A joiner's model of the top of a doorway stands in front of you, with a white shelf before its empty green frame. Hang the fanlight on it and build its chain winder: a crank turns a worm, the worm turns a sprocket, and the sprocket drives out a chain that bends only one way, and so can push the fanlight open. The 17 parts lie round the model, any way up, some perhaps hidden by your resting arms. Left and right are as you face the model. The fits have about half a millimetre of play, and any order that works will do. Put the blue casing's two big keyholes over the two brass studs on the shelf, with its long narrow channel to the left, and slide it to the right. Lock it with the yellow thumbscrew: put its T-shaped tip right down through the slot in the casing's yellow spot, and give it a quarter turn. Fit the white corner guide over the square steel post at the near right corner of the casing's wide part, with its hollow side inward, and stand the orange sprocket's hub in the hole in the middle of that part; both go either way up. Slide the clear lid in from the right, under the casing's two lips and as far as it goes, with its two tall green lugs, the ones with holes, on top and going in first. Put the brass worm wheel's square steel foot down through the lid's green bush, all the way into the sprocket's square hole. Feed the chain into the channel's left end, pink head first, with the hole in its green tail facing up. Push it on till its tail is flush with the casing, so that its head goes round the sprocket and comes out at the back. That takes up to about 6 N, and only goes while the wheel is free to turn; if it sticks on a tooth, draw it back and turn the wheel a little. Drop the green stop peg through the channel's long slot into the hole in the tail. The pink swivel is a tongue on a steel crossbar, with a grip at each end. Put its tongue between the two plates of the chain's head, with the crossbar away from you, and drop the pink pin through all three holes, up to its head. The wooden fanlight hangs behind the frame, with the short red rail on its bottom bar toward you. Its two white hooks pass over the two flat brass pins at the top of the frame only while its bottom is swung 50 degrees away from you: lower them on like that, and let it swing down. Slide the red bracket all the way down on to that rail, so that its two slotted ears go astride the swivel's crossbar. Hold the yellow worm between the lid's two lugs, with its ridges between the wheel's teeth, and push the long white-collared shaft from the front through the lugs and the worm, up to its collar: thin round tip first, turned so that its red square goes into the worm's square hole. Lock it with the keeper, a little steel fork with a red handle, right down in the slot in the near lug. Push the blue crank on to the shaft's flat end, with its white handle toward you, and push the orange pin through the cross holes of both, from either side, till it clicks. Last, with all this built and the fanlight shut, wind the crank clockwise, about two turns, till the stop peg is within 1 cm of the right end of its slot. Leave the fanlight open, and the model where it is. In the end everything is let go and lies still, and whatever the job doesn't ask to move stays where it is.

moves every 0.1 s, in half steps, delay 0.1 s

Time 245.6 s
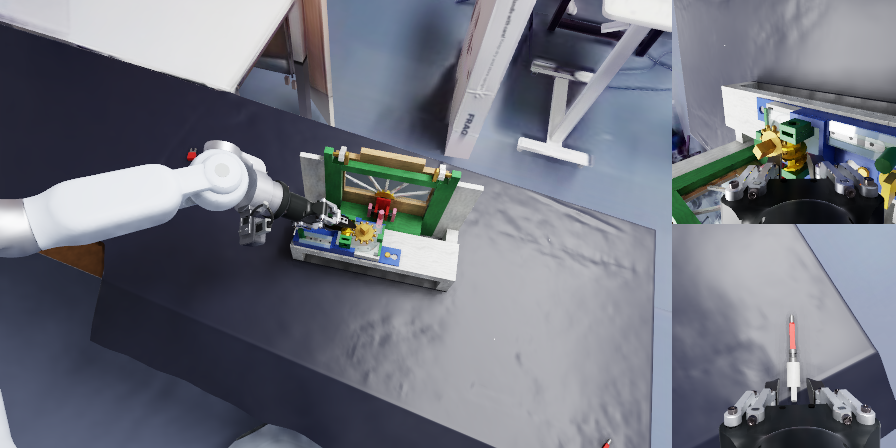C564 R616721237519597517566500425031e595605143 L509698348570571504429569515028e380616302

R503516503
R503516501
R502516499
R502516499
R501516502
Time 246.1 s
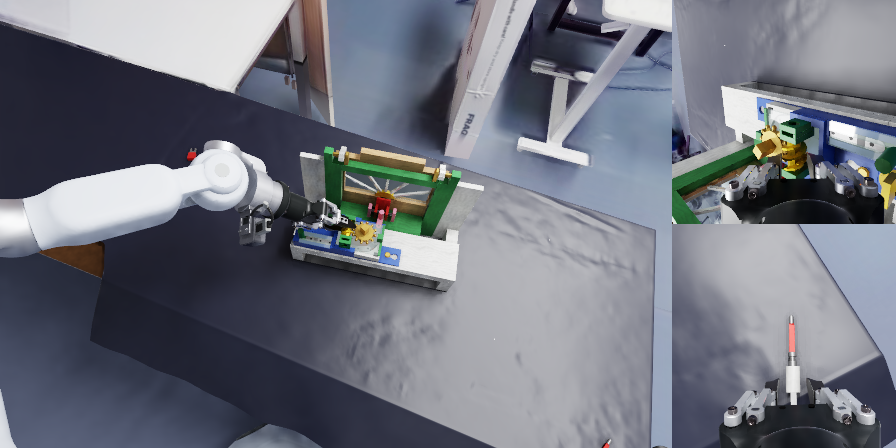C564 R617725238519597517566500425031e597605146 L509698348570571504429569515028e380616302

R500512500
R499508498
R499504498e502492506
R499504498500500500476e502492506
R500500500500498500476
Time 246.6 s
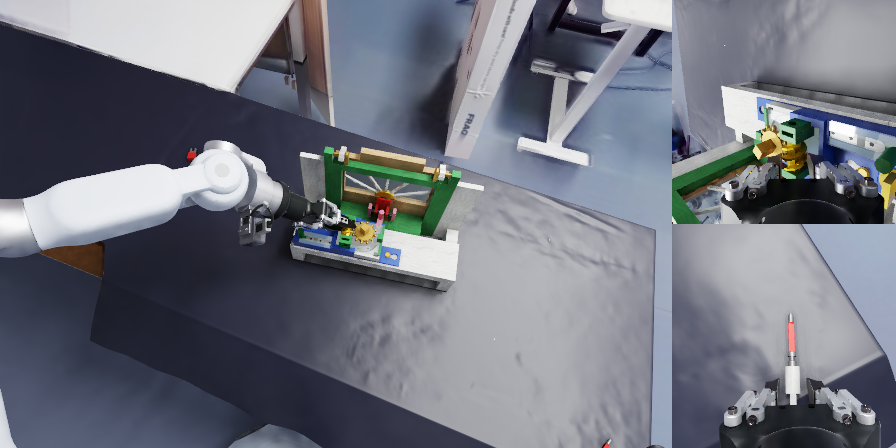C564 R617727238519597516566500425027e598604148 L509698348570571504429569515028e380616302

R498500501500498500485
R501500502500500500492
R500500500500500500492
R500500500500500500492
hold
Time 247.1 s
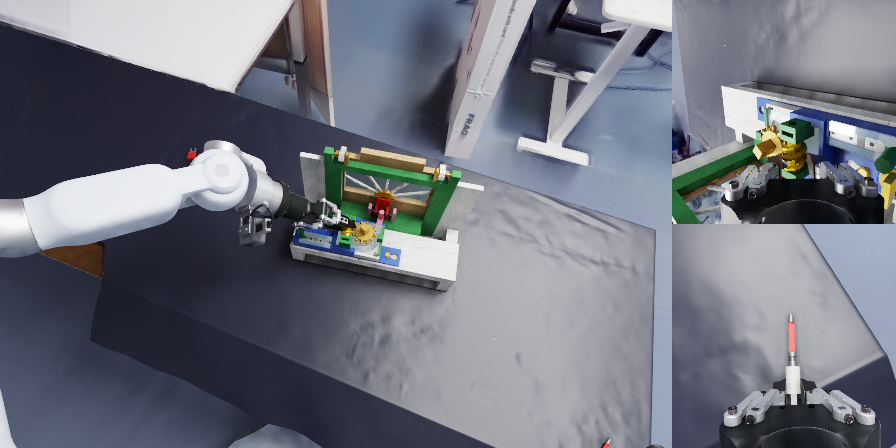C564 R617727238519597517566500425016e598604148 L509698348570571504429569515028e380616302

hold
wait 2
R500484500
R500470500
R485454513503498503490
R470446525506496506490
